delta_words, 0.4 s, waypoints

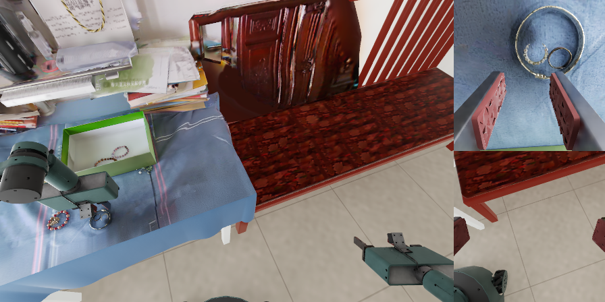R 408 623 143, -3 77 63, 100 2 2, 86. L -364 605 233, -1 100 2, -97 -1 -25, 29. Base. Camera 653, 0 81 58, 100 0 0

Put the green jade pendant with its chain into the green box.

R right 0 L right 77 down 11 away 118 tipaway 7 ccw 9 tipleft 2 close 1 B500500500
